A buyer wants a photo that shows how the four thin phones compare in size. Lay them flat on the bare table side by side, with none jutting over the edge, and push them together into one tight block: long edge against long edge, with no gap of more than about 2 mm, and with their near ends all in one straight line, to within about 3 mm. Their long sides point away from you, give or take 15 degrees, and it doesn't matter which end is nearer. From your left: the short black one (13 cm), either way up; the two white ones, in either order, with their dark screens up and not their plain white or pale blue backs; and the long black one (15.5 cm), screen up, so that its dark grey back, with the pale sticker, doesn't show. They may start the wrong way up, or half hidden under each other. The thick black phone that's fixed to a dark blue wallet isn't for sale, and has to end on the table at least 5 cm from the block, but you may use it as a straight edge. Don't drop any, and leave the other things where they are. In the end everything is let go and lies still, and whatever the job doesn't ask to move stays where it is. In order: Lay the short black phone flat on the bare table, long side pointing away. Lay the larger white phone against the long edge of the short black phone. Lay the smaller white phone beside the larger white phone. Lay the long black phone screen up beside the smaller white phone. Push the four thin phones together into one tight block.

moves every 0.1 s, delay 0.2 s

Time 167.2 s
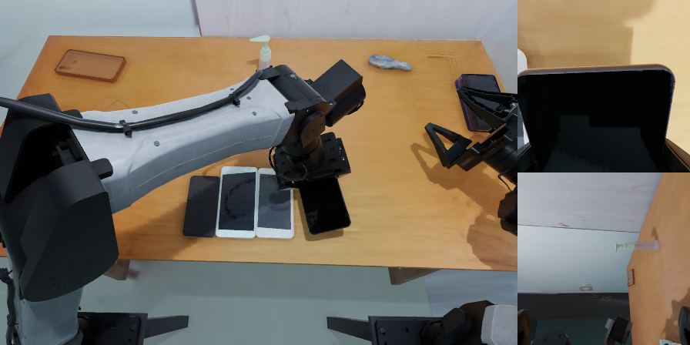C565 R580597326436501577502600500094 L529624306531595500595470511074

R508508507495504503500 L506508506505508517490
R508508507495504503500 L506509503504507511490
R508506507497504502500 L505508501503505506490
R508505507497504502500 L503505500502504503490
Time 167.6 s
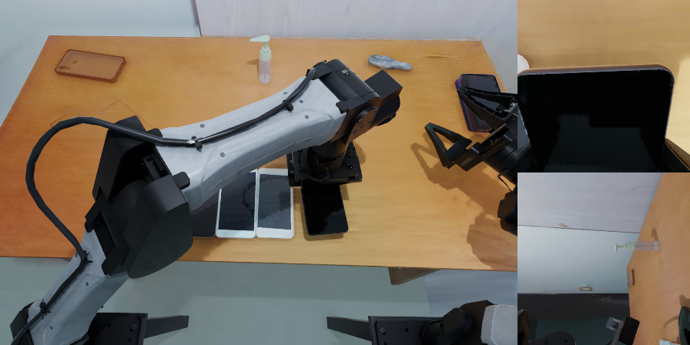C565 R580597326436501577501600499094 L531628306507600501600493501074

R508505507497504502500 L502502499501503502490
R508505507497503502500 L502502498501503502490
R508505506497503502500 L501504497500503502490
R508505506497503502500 L502505496500503502490
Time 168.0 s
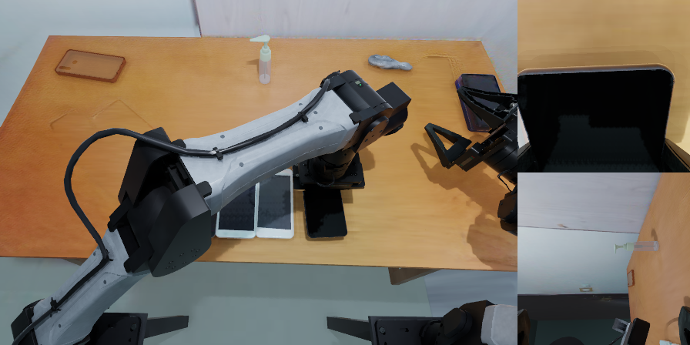C565 R580597326437501577501600499094 L532631305504600501600496499074

R507506506497503502500 L501504497
R507506506497503502500
R507506506497503502500
R507506506497503502500 L499498500
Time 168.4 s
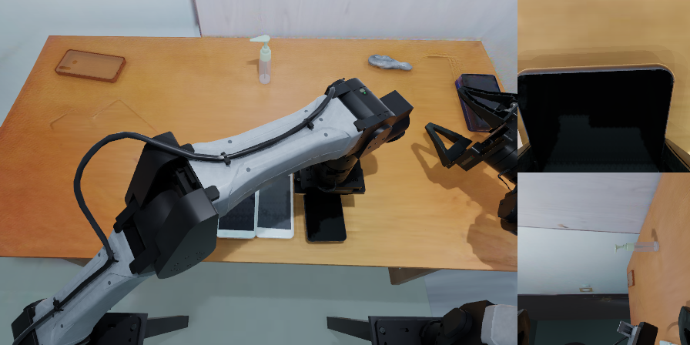C565 R580597326437501577501600500094 L533633304503600501600497497074

R507506506497503502500 L499498500
R507506506497503502500
R506505504497503502500
R503503502
R502502502
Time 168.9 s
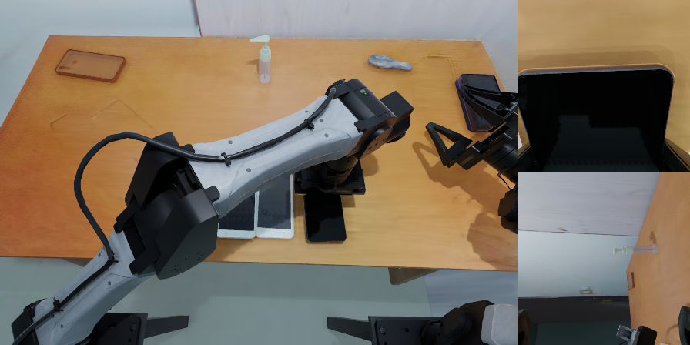C565 R581598327438502578500600498094 L532633304502600501600498497074

R502502501
R501502501
R501502501
R501502501
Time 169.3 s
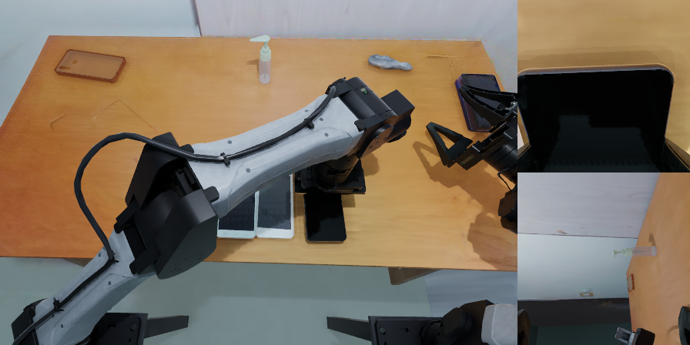C565 R581598327439502579500600498094 L533632304503600501600497496074

R501502501
hold
hold
hold
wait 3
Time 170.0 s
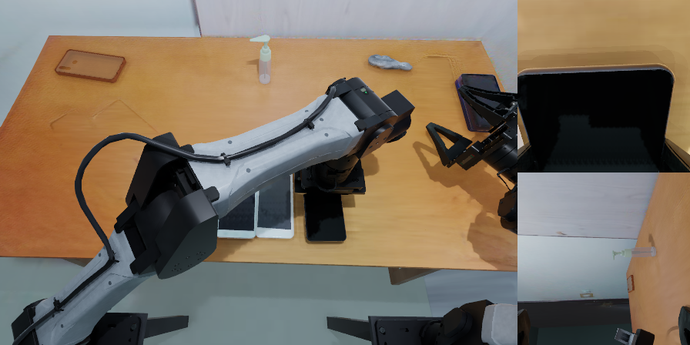C565 R582598328439502579500600497094 L533632304503600501600497496074

L501500503500502499490
L502500506501504498490
L503500508502505498490
L502500507501503498490
L502500506
L501503505
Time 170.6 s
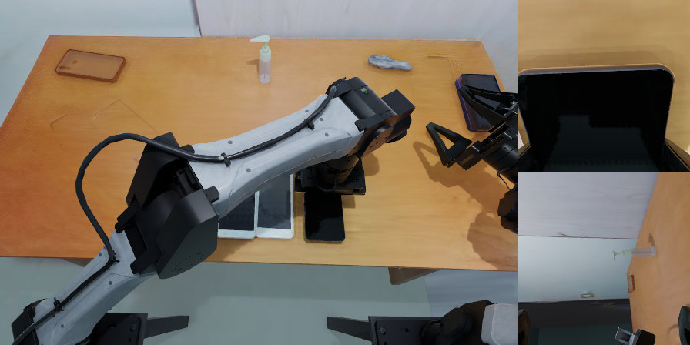C565 R582598328439502579500600497094 L533632304503600502600497492074

L501506504500500499490
L498508502
L496511501499500502490
L496514501498500503490
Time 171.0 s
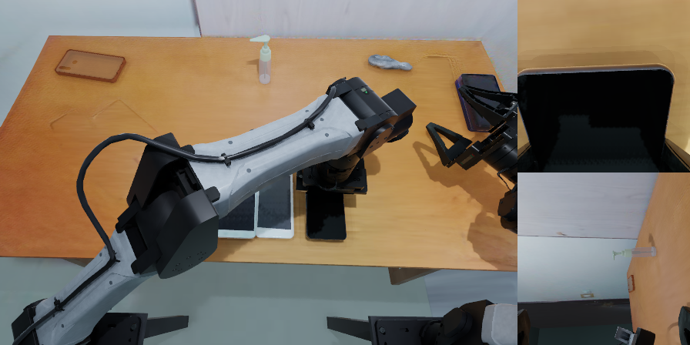C565 R582598328439502579500600497094 L534632305505600503600496491074

L494515501498500503490
L495514501498499503490
L495510501
L496509501
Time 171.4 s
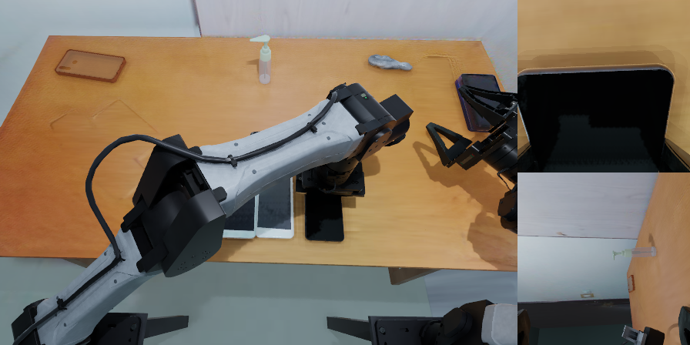C565 R582598328439502579500600497094 L534635305503600502600497491074

L495511501498499502490
L494513500498499503490
L494514500498499503490
L500500500500500500490
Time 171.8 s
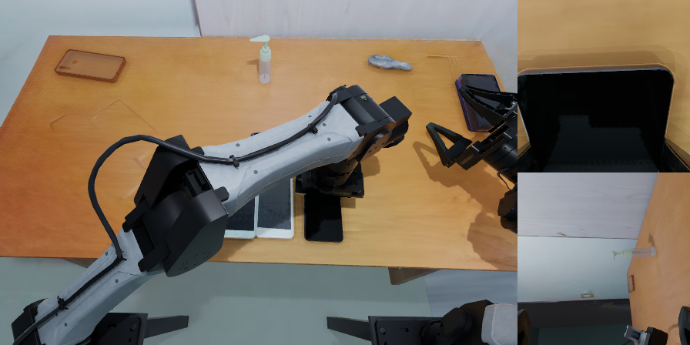C565 R582598328439502579500600497094 L533637305502600501600498491074

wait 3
L499500503500498500490
L498500504500497500490
L498501504
L498501503
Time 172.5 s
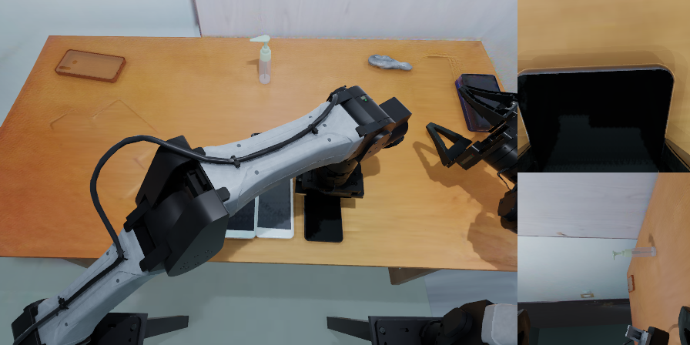C565 R582598328439502579500600497094 L534637305502600501600498491074

L498501502
L498501502
L498501502
L498501502
L498501502
L498501502
L499501501
hold
L499501501
L498501502
L498501501
L499501501
L499501501
L498501501
L498501501
L498501501
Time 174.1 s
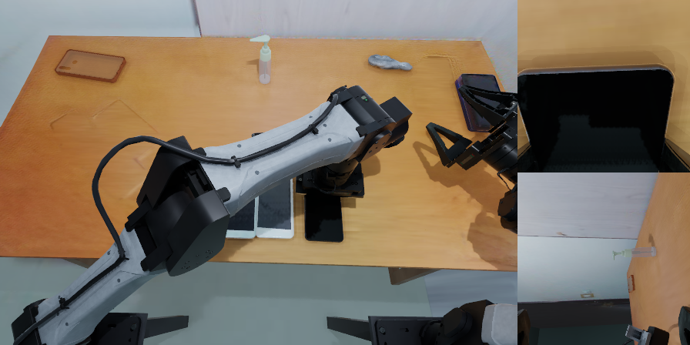C565 R582598328439502579500600497094 L534637305502600501600498491074

L498501501
hold
L498501501
hold
hold
L498501501
hold
hold
hold
L498501502
L497501502
L498501502
L497501502
L497501502
L498501502
L497501502
L498501502
L498501502
L498501502
L498501502
L498501502
L498501502
L498501502
L498501502
L498500502
L498501502
L498500502
L498501502
L498501501
L498501501
L498501501
L497501501
L498500501
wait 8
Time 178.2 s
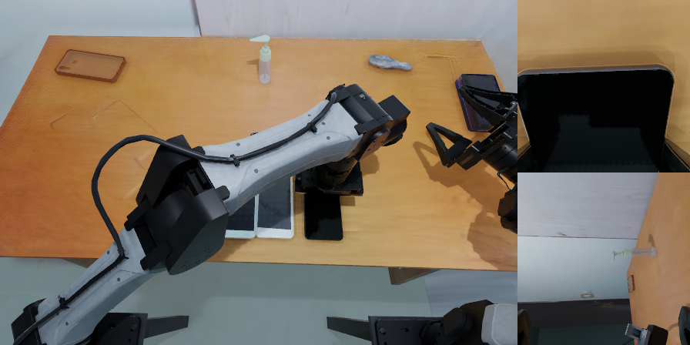C565 R582598328439502579499600497094 L533637306502600501600498493074

hold
L500500500500500500514
L500500502500500500506
L500500498506499504506
L502499495512499508500
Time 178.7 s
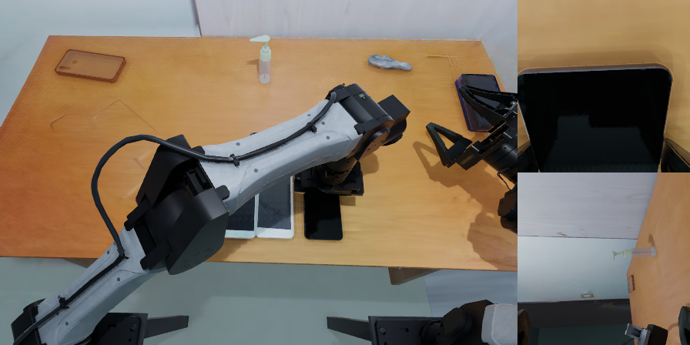C565 R582598328439502579499600497094 L533637306502600501600498493083

L503499487517499511505
L507499478519500512500
L507500473516500511505
L504502474512499510500
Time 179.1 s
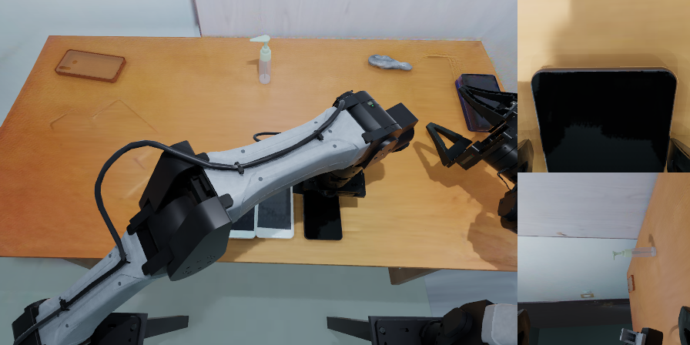C565 R582598328439502579499600497094 L533636305493599515600507495086

L487501486509496512500
L474500495507494515500
L471500500506494515500
L475501501506496513500
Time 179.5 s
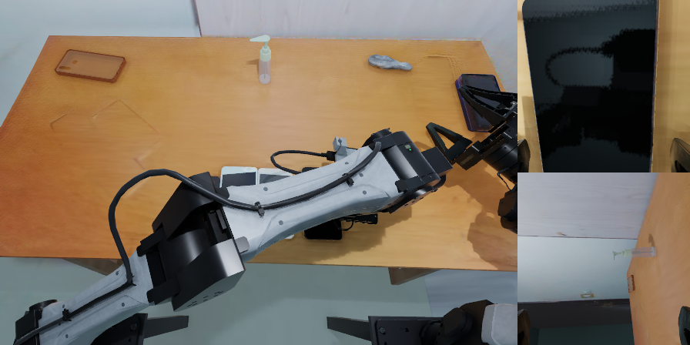C565 R582598328439502579499600497094 L531634297481595523598521496089

L483502502505497510500
L487503500504498508500
L491504500503499506500
L496505500502500504500
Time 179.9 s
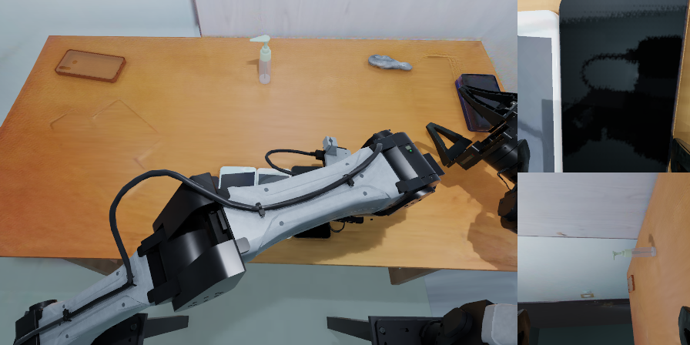C565 R582598328439502579499600497094 L525633297470592526595531501089

L502499498501501499500
L509493497500502495500
L514487496499502491500
L518481494498503488500
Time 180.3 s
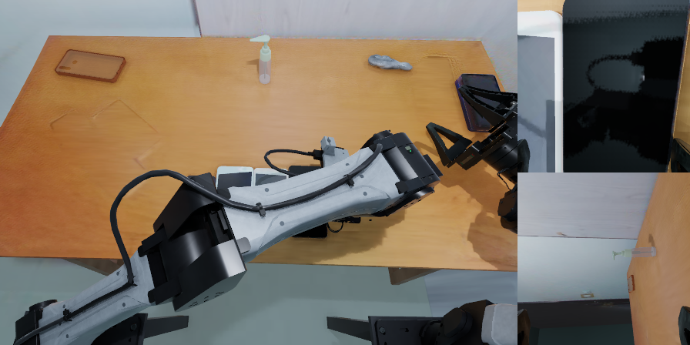C565 R582598328439502579499600497094 L525633297470592526595531502089

L521473483492502484500
L522465473486501481500
L520466473486501482500
L517470476488502485500
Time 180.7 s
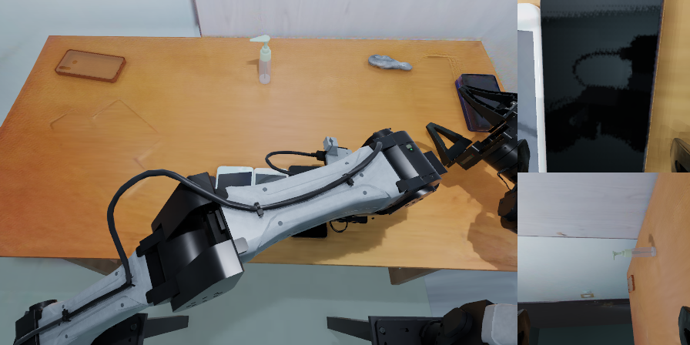C565 R582598328439502579499600497094 L529631295479596520598522501089

L512473484489501486500
L508473490489499485500
L498470507492497486500
L488469521496495488500
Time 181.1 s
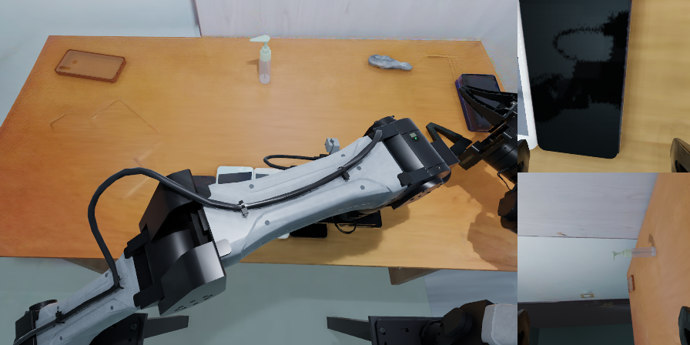C565 R582598328439502579499600497094 L532627290489599508599511501089

L484473527498495490500
L482477529500496491505
L482479529501497492505
L481479529501497493500
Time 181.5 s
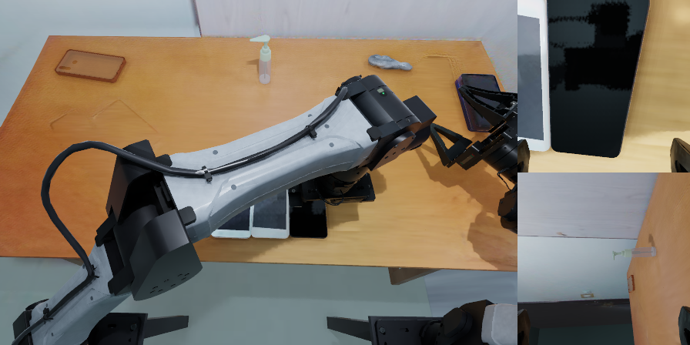C565 R582598328439502579499600497094 L528622298497600505600503509090

L487480520501499494500
L487480520502499493500
L485480523503499493500
L481478529503498493500
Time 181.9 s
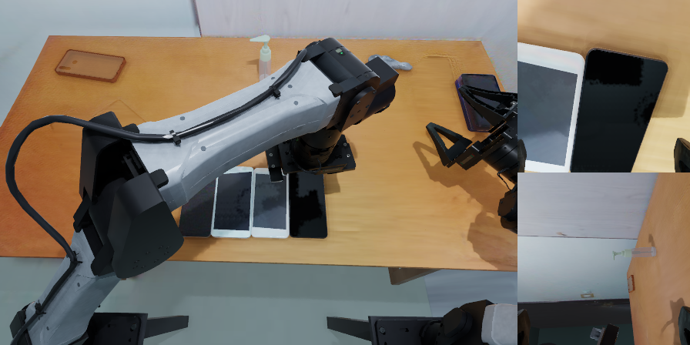C565 R582598328439502579499600497094 L521620309500600505599499516093

L485480522503499494500
L485481523504498493505
L485480525504498493505
L482478527504498493500
